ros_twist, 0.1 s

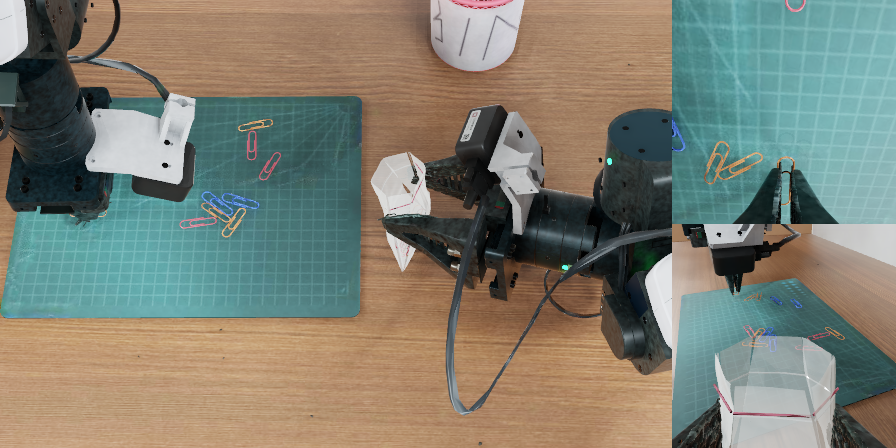R 369 -16 70, 32 93 -19, 94 -33 -2, 48. L 382 246 36, -1 2 -100, -100 -6 0, 7. Camera -22 7 715, 50 5 -87, 4 -100 -3

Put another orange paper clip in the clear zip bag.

right_twist: {linear: {x: 0.000, y: 0.000, z: 0.000}, angular: {x: 0.00, y: 0.00, z: 0.00}}
right_gripper: {position: 0.043}
left_twist: {linear: {x: 0.011, y: -0.118, z: 0.058}, angular: {x: -0.26, y: 0.12, z: 0.65}}
left_gripper: {position: 0.003}
